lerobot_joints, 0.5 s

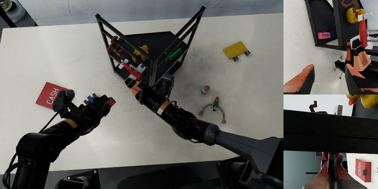R joints 47 99 -50 13 -38 77, 322 83 257, 71 70 -11, -3 -12 -99, 7. L joints -18 55 -53 -24 57 -43, 240 158 279, 53 -50 -69, 35 -61 71, 46. Camera 73 59 874, 31 -2 -95, -8 -100 -1
{"right_j1.pos": 47.2, "right_j2.pos": 99.3, "right_j3.pos": -49.5, "right_j4.pos": 13.2, "right_j5.pos": -37.9, "right_j6.pos": 76.8, "right_grip.pos": 7, "left_j1.pos": -17.6, "left_j2.pos": 55.1, "left_j3.pos": -53.2, "left_j4.pos": -23.8, "left_j5.pos": 56.9, "left_j6.pos": -42.6, "left_grip.pos": 46}

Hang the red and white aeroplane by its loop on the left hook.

{"right_j1.pos": 46.5, "right_j2.pos": 100.4, "right_j3.pos": -48.7, "right_j4.pos": 12.4, "right_j5.pos": -39.5, "right_j6.pos": 77.7, "right_grip.pos": 0, "left_j1.pos": -17.6, "left_j2.pos": 55.1, "left_j3.pos": -53.2, "left_j4.pos": -23.8, "left_j5.pos": 56.9, "left_j6.pos": -42.6, "left_grip.pos": 46}
